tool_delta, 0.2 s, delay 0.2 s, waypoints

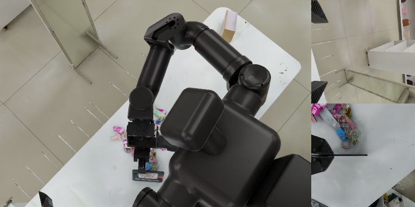R -50 1242 98, -4 89 -45, -6 -45 -89, 3. L -415 1081 -7, -42 61 67, 84 -1 54, 103. Camera 1316, 0 96 28, 100 0 0

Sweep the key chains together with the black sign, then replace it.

R504464484501500502497
